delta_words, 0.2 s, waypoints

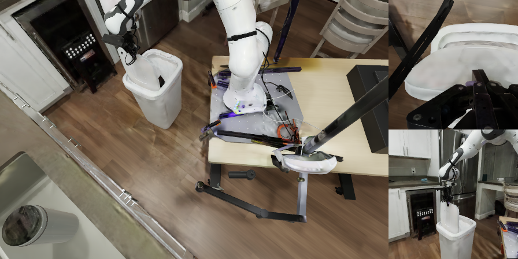R -335 876 894, 11 99 -10, -87 15 48, 1. Camera 773, 0 89 45, 100 0 0

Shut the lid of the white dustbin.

R right 27 up 2 away 45 tipaway 1 close 1
